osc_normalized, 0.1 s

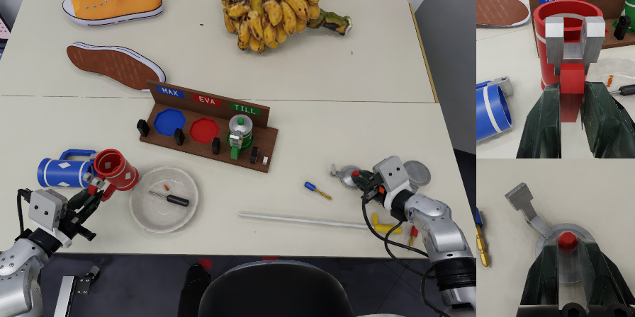R 300 -255 29, 70 42 -58, 51 -86 -1, 15. L 266 297 111, 81 -47 -34, -50 -87 1, 14. Camera 79 30 678, 39 -2 -92, -5 -100 0

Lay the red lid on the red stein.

[0.000, 0.000, 0.000, -0.003, 0.004, -0.001, 1.00, 0.000, 0.000, 0.000, 0.000, 0.000, 0.000, 1.00]
